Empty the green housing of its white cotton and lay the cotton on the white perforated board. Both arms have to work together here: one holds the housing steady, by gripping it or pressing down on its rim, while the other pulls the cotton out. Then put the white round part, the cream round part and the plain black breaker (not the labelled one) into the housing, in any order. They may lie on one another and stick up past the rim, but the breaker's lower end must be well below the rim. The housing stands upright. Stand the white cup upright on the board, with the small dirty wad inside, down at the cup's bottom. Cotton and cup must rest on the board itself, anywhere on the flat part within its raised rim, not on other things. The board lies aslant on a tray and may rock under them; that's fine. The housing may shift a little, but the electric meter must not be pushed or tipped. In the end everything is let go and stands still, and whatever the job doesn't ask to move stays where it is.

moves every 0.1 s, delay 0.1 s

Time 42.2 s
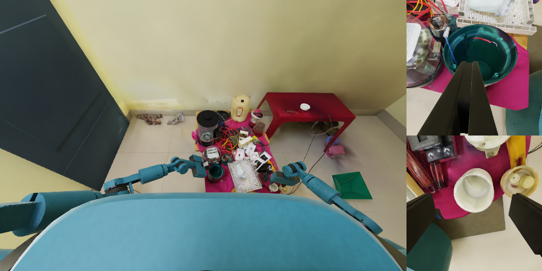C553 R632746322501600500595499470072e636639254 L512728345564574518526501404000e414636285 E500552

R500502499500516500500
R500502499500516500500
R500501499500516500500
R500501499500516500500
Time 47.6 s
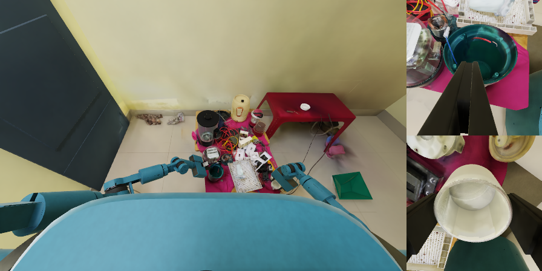C553 R631746322500600500549500413061e630642252 L512728345564574518526501404000e414636285 E500552

R500495500
hold
hold
hold
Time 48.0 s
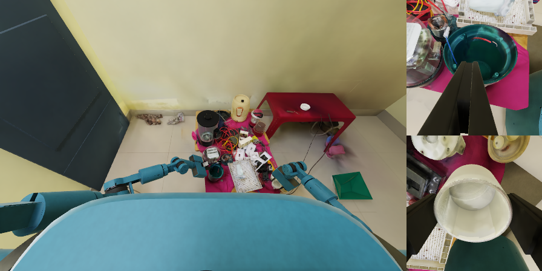C553 R631745322500600500549500413061e631642252 L512728345564574518526501404000e414636284 E500552

B500500505
B500500511
B500500516
B500500518
B500500520
B500500521
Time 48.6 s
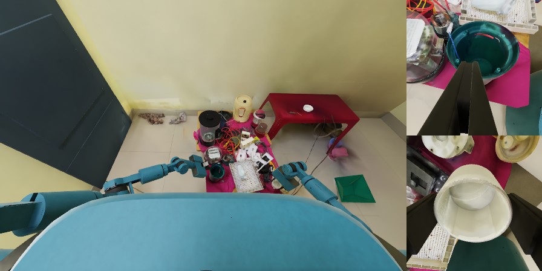C553 R630745323500600500550500413061e631642252 L511728345564574519527501404000e414636284 E500552

B500500521
B500500521
B500500521
B500500521
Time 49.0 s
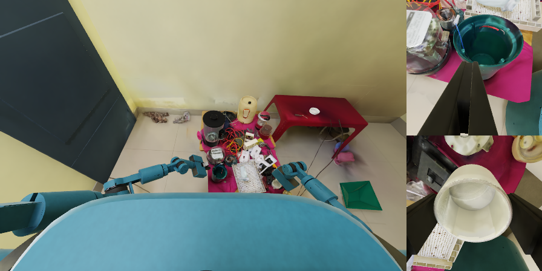C553 R630745323500600500550500413061e631642252 L511728345564574519527501404000e414636284 E500552

B500500521
B500500521
B500500521
B500500521
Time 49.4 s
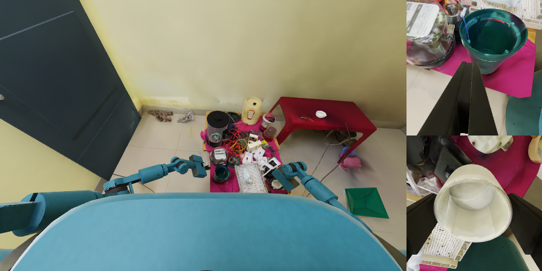C553 R630745323500600500550500413061e631642252 L511728345564574519527501404000e414636284 E500552

B500500521
B500500521
B500500521
B500500521
